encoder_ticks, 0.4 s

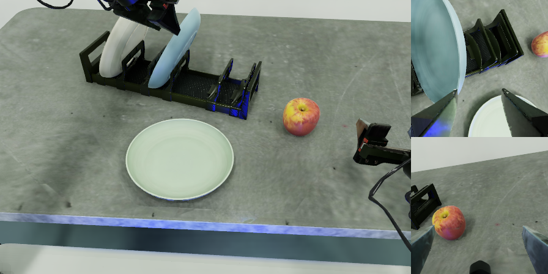R joints 7 0 0 -12 0 11, 237 -271 128, 96 13 -25, 8 -98 -20, 88. L joints -22 99 91 -50 17 7, 389 92 204, 34 -46 -82, -59 -78 20, 44. Camera -150 2 474, 71 2 -70, 5 -100 2
2132,2052,2048,1913,2043,2178,88,1793,3175,3087,1477,2240,2128,44

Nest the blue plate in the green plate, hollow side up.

2132,2052,2048,1913,2043,2178,88,1839,3202,3141,1465,2300,2130,45
